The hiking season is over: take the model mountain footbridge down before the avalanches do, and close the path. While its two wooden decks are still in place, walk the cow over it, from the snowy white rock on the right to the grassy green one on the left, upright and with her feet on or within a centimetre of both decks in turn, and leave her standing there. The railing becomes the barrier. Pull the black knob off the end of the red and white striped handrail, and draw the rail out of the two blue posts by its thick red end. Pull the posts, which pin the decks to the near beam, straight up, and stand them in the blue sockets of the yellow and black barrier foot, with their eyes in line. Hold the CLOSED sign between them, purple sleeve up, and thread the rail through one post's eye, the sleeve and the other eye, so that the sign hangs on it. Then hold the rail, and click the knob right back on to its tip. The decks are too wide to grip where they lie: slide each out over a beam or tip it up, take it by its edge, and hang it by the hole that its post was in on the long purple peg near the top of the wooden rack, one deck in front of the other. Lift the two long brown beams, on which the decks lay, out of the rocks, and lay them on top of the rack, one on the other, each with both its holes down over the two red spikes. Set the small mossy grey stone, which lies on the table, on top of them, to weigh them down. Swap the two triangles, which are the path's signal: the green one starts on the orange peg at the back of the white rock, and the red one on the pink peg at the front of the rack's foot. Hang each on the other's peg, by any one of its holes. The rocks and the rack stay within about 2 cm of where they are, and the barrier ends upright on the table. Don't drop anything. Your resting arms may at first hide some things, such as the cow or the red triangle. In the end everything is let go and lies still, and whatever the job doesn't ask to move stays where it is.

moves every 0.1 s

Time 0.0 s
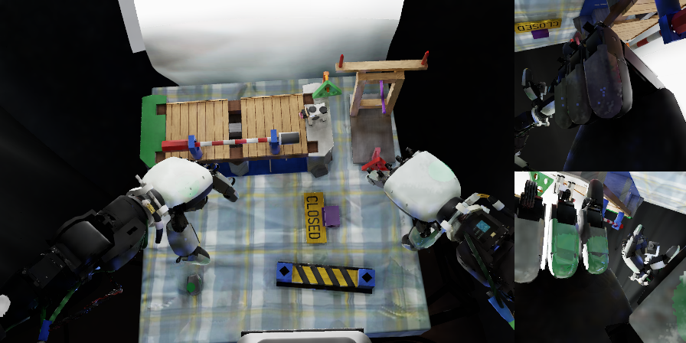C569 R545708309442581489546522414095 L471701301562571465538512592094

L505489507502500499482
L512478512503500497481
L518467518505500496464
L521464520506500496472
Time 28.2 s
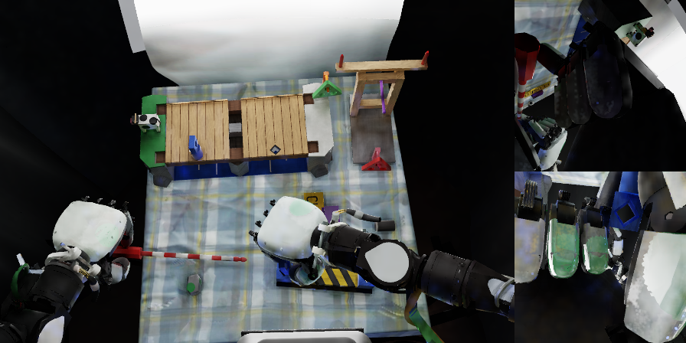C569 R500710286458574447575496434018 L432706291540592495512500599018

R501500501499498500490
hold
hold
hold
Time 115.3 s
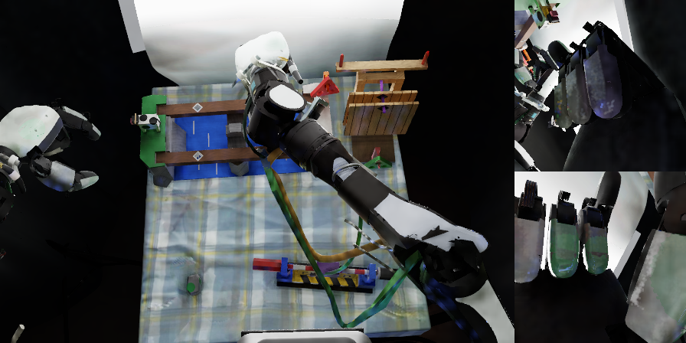C569 R491704361461592498508501400035 L420688328574567504501492600056

R482507503498503498500
R488505504499503498500
R493503502
R496502500
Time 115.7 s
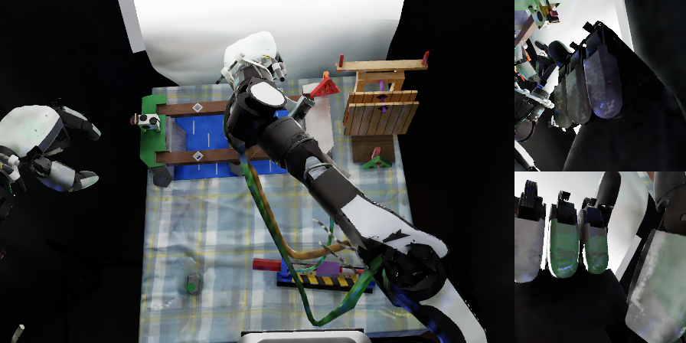C569 R488705362463593498505499400035 L420688328574567504501492600056

R499501500
hold
hold
hold
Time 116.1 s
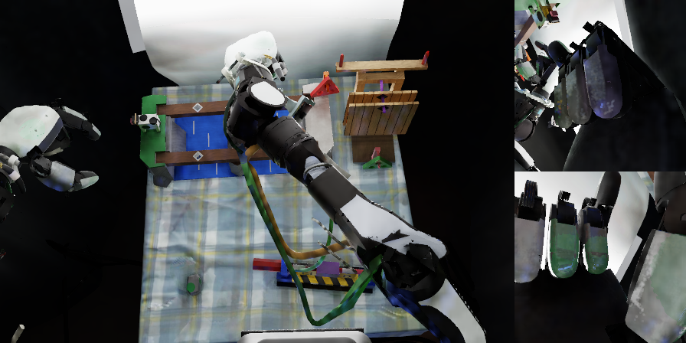C569 R488705362463593498504499400035 L420688328574567504501492600056

hold
R500508500
R500515500
R500518499
R500516499
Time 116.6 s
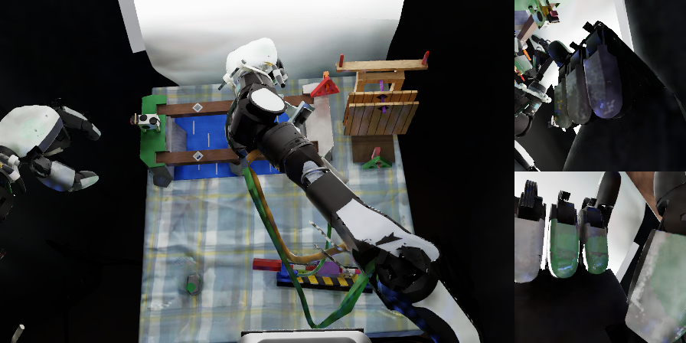C569 R488711362463593497505499400035 L420688328574567504501492600056

R499510500
R499507500
R499503500500500500463
R500501500500500500463
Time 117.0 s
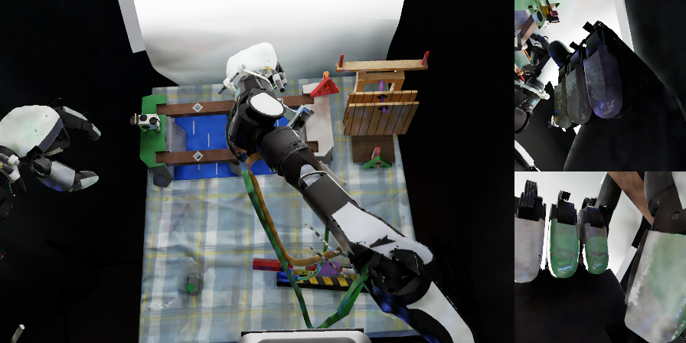C569 R488713362463593497505499400023 L420688328574567504501492600056

R500500500501500500478
R500500500500500500483
R499500500500500501483
R499499500500500501483
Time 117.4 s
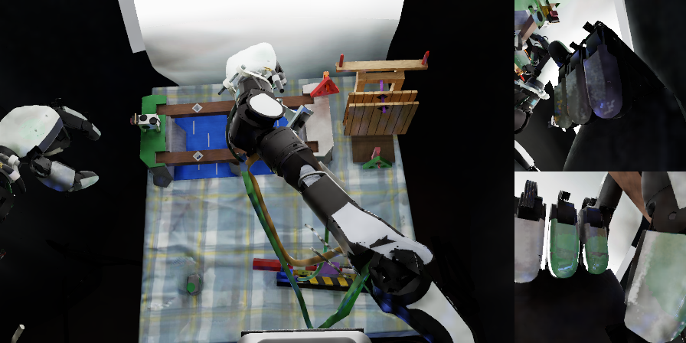C569 R488713362463593498505500400021 L420688328574567504501492600056

hold
hold
hold
R499493500500500505490
R500486501500500510490
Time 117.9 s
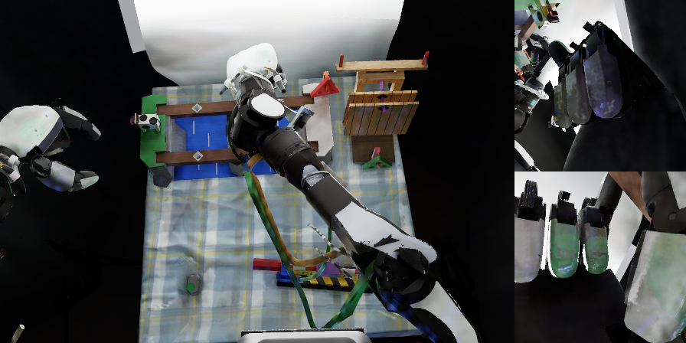C569 R488712362460592498505500400021 L420688328574567504501492600056

R501489501499500507490
R502492502
R501497502
R501498502
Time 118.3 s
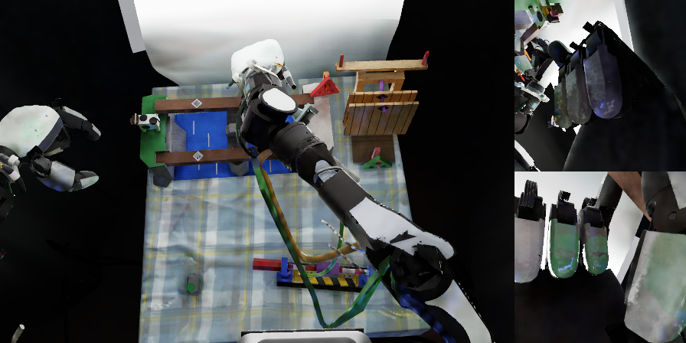C569 R488711362455589497505499400021 L420688328574567504501492600056

R501498501
R500498501
R501498502
R500498501
R500499501
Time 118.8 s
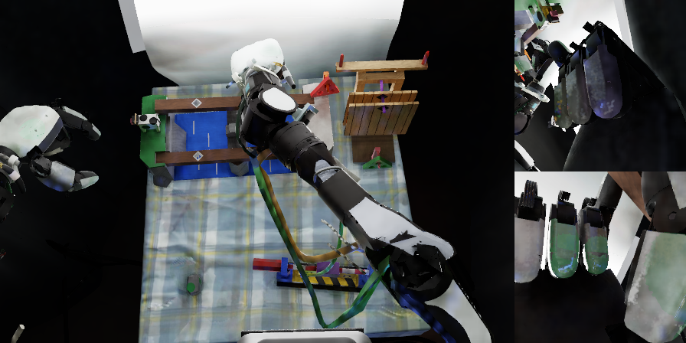C569 R488710362455589497504499400021 L420688328574567504501492600056

hold
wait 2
R493496499
R485493498501500501490
R483478498501499500490
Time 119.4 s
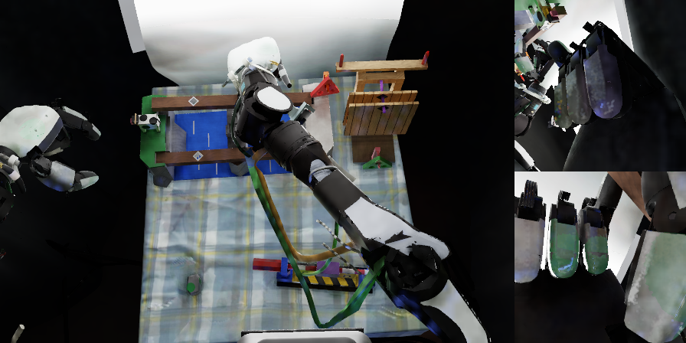C569 R486708362456590498504499400021 L420688328574567504501492600056

R486466497501499498490
R496447500
R503436500
R508432502
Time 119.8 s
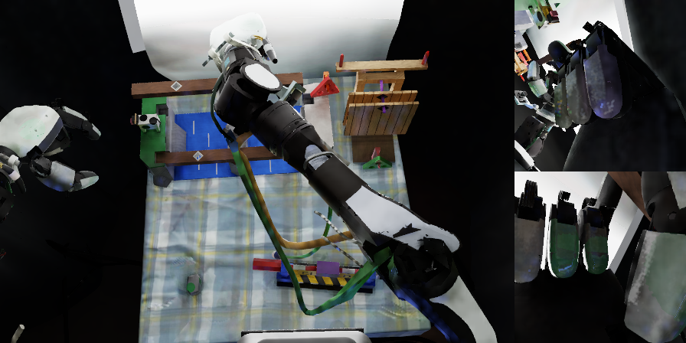C569 R483688362457590497506500400021 L420688328574567504501492600056

R512432503
R523449503500502500490
R532464503
R551485506
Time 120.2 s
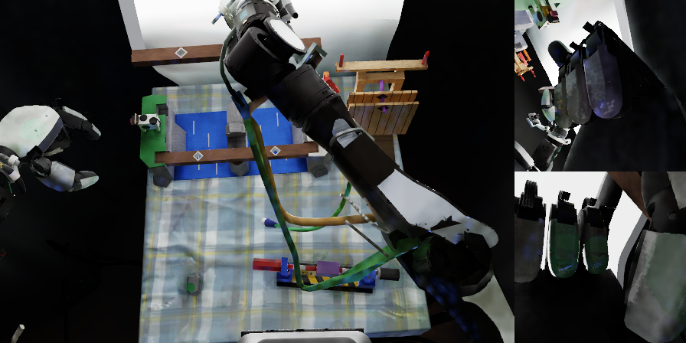C569 R492668363457590499506502400021 L420688328574567504501492600056

R566500508499503499490
R576507510499504499490
R578508510500504499490
R577507509500503499490
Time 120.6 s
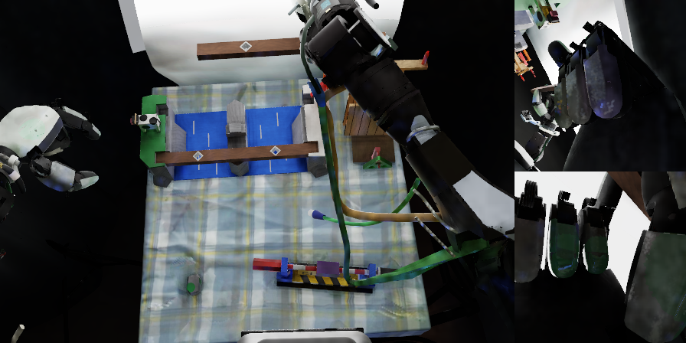C569 R515670365460592499503500400021 L420688328574567504501492600056

R574506508500503499490
R572505508500504500490
R571505508500503500490
R560507507500503501490
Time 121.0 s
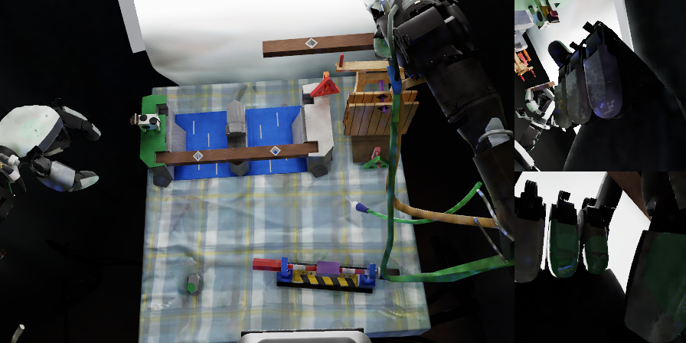C569 R543672367462593499502500400021 L420688328574567504501492600056

R549509505500504501490
R529514502
R512517501
R500515500
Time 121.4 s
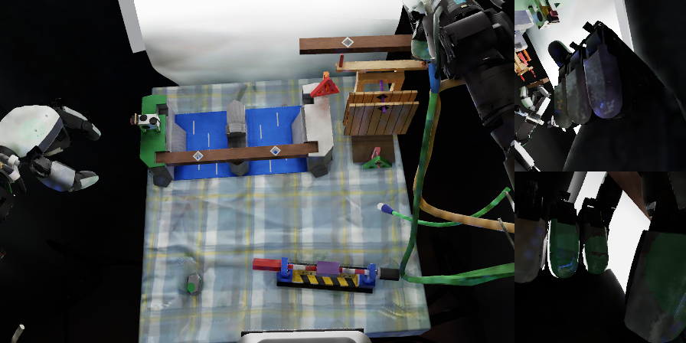C569 R555677368462592500498500400021 L420688328574567504501492600056

R498511500
R499505500
R498502500
R498501500
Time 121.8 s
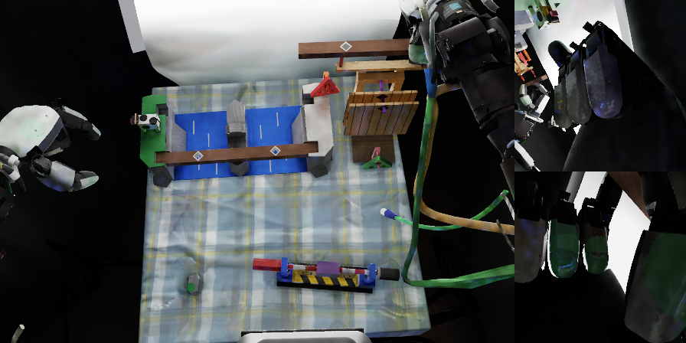C569 R555679368462593500499500400021 L420688328574567504501492600056

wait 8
R499503500500500501490
R498506500500500502490
R499504500
R501504500
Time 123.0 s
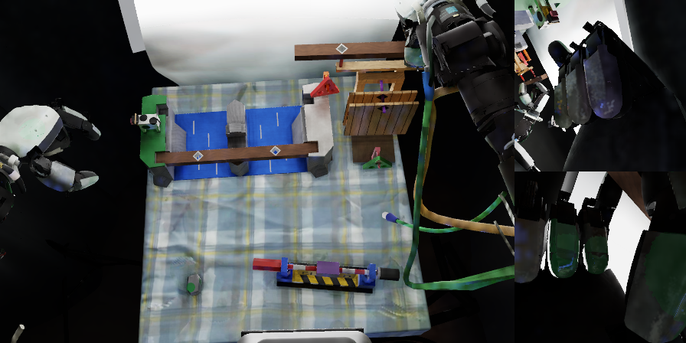C569 R553681368460592500499500400021 L420688328574567504501492600056

R501505500
R501507500
R501507500
R502504500
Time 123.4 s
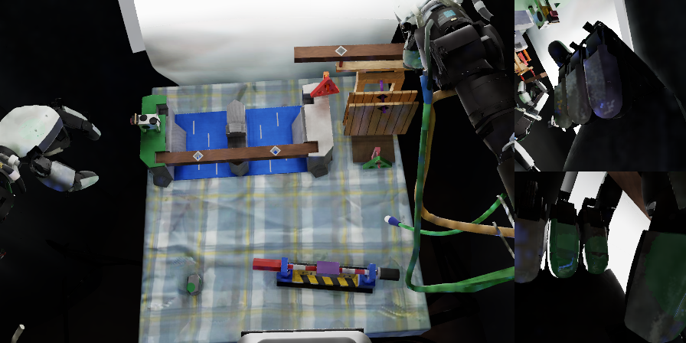C569 R553682368460592500499500400021 L420688328574567504501492600056

R501502500
hold
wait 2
R502506499
R502510499
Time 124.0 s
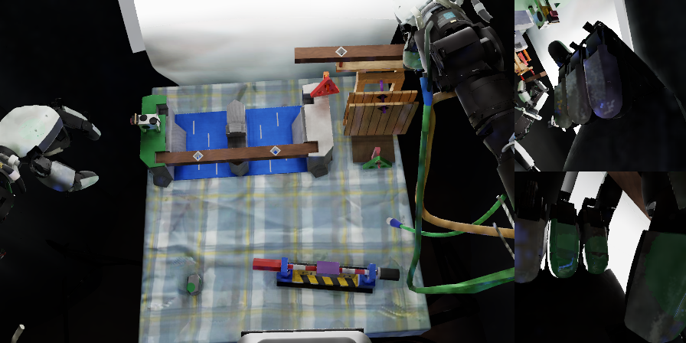C569 R553684368460592501499500400021 L420688328574567504501492600056

R502511499500501499490
R502506500
R500505500
R499506500
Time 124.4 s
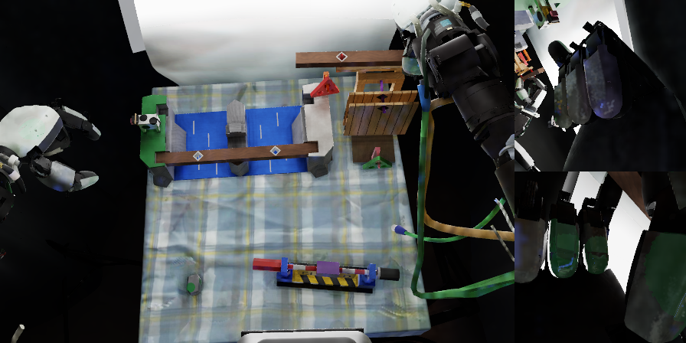C569 R554687368460592501498500400021 L420688328574567504501492600056

R499508499
R500508499
R500506500
R500503500500500500527
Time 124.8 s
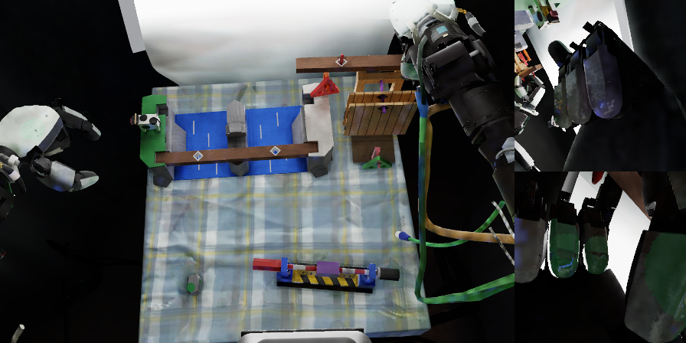C569 R554690368461592501499500400021 L420688328574567504501492600056

R500501500500500500527
R500500500500500500520
R501500500500500500513
R501500500500500499509
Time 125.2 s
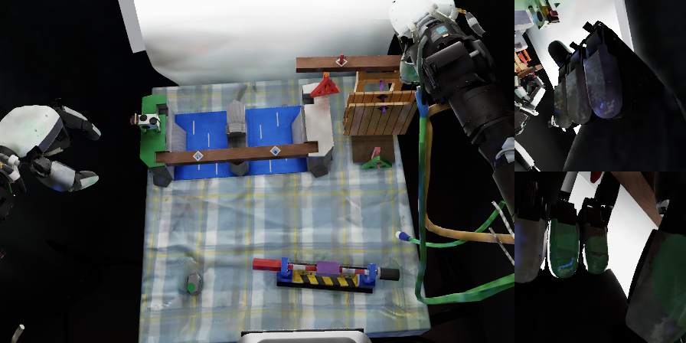C569 R554690368460592501499500400036 L420688328574567504501492600056

R501500500500501499507
R500501500500500500505
R499501499500500500505
R501500500500500500505
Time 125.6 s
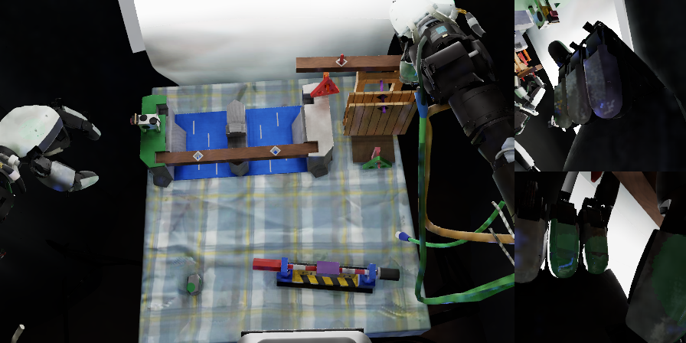C569 R554690368460592501498501400038 L420688328574567504501492600056

hold
hold
hold
hold
R506487500
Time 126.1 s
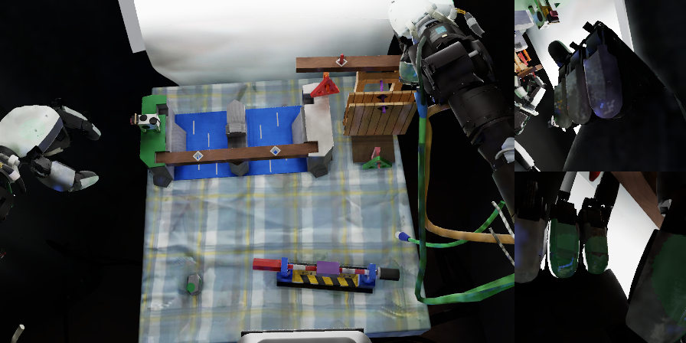C569 R553689368461592500499500400038 L420688328574567504501492600056

R512474499
R497471493500500502500
R480476486499499503500
R457486477499496503500
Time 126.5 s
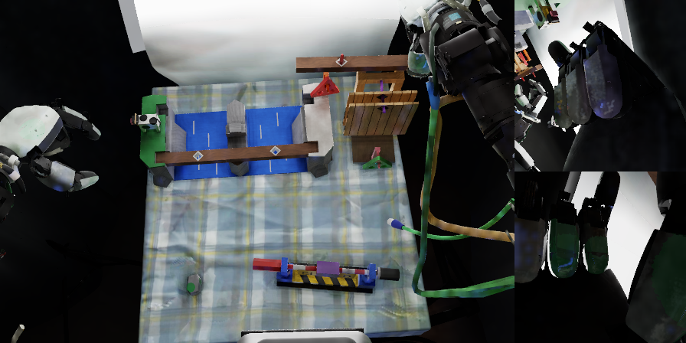C569 R552680365459591501497500400038 L420688328574567504501492600056

R440490472500494503500
R434495469501493502500
R434497469502493502500
R439509470501494500500
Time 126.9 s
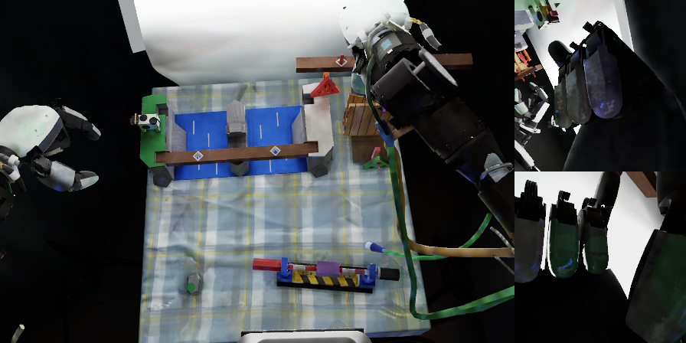C569 R528678355453589501502502400038 L420688328574567504501492600056

R441520471499495499500
R445533472498497497500
R446539473498497497500
R447542473498497498500
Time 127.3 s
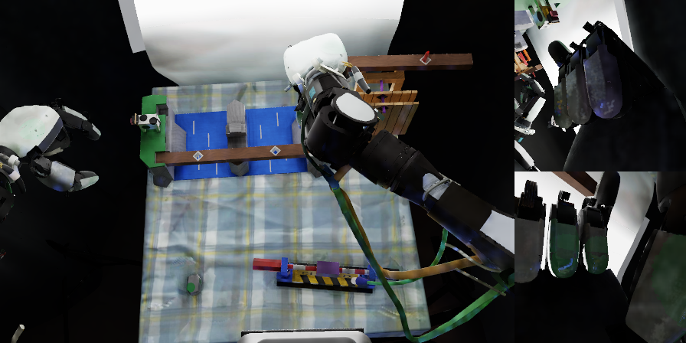C569 R508690347454589499503501400038 L420688328574567504501492600056

R447541474498498499500
R456534478
R463527482499498500500
R474519487
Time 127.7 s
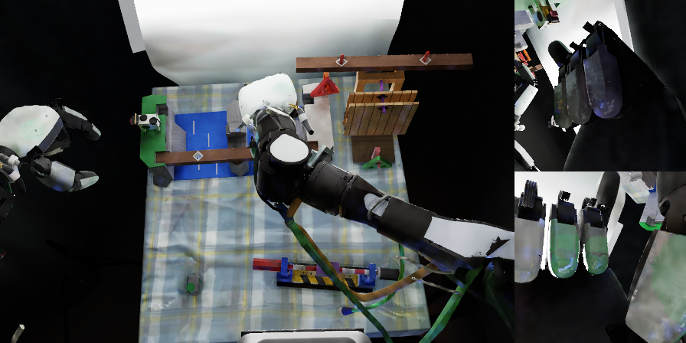C569 R491702339454588496506499400038 L420688328574567504501492600056

R484514492500500500500
R491510496
R494508496
R497504498
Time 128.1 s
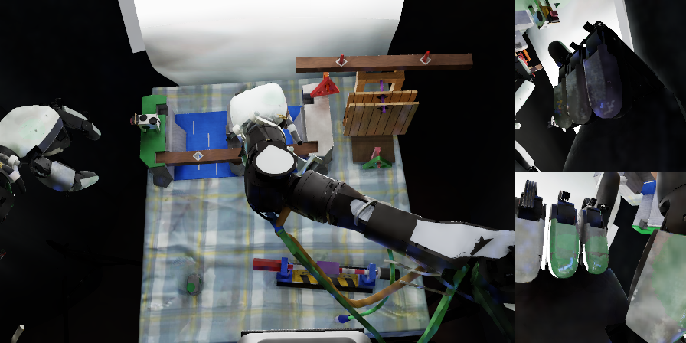C569 R488705337453588497505499400038 L420688328574567504501492600056

R499502499
hold
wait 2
R500508500
R500515500
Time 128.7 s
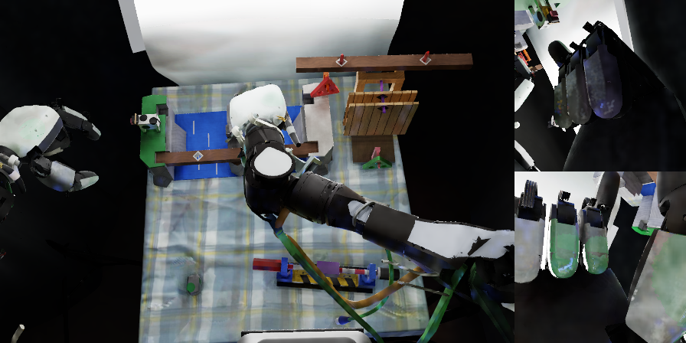C569 R488707338453588498505500400038 L420688328574567504501492600056

R500518500
R499516500
R499511500
R500508500
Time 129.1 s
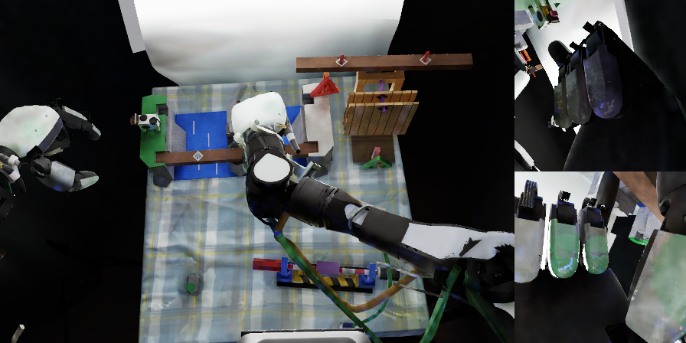C569 R488712337454589497504499400038 L420688328574567504501492600056

R500504500500500501460
R500502500500500501460
R500501500500500500476
R500500500500500500483
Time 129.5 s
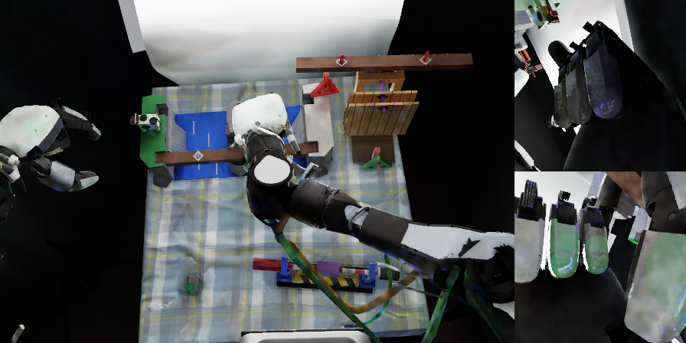C569 R488713337453588498504500400021 L420688328574567504501492600056

R500500500500499500483
R500500500500500500483
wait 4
R501489500
R501478501
R503469500500500502490
R506465500
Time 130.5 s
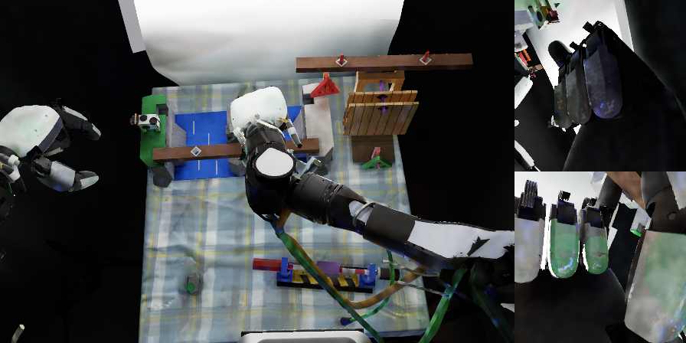C569 R488706337452588496505498400021 L420688328574567504501492600056

R524458500
R540452500501502501490
R553452510502503501490
R559457518501503500490
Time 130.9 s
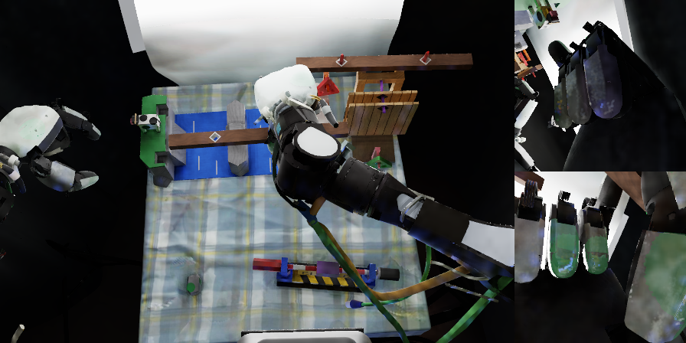C569 R502689337453588496506498400021 L420688328574567504501492600056

R562469529501504501490
R563476539501504502490
R566481544500505501490
R567481546501506502490
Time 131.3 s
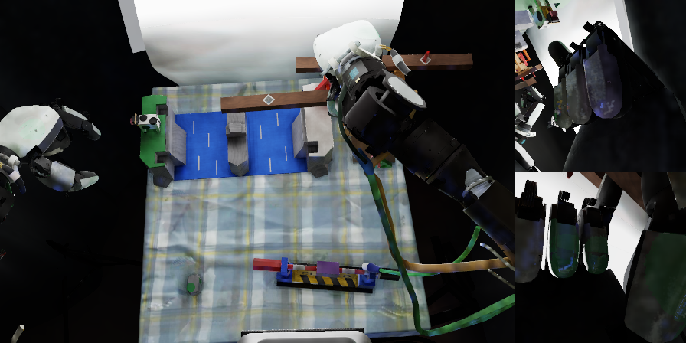C569 R522681348454589496505498400021 L420688328574567504501492600056

R563481545501505502490
R561482544501504502490
R552485538501505502490
R543488532501505503490
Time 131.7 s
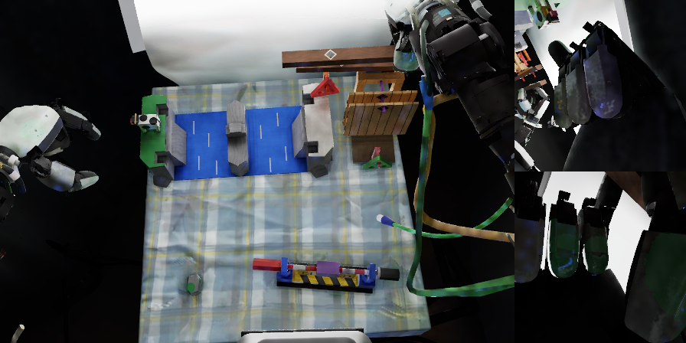C569 R547675363455589499501499400021 L420688328574567504501492600056

R523500519500503502490
R510510511500503502490
R501512504
R500511501
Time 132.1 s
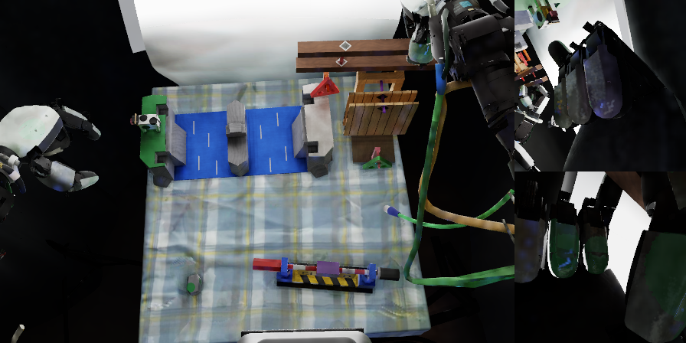C569 R553678368454589499499499400021 L420688328574567504501492600056

R500505501
hold
hold
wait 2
R499502501
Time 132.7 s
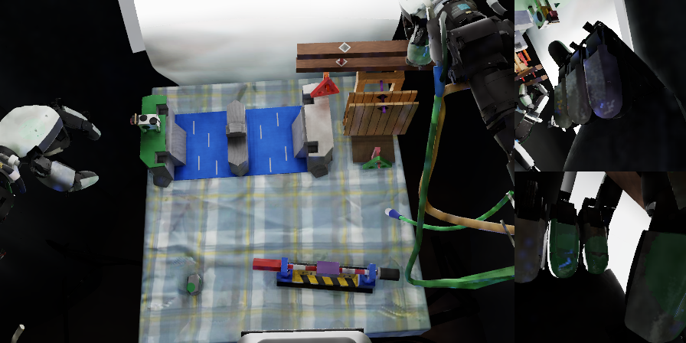C569 R553679368454589500499499400021 L420688328574567504501492600057

R499505501502500501490
R500506501
R500507500
R501507499
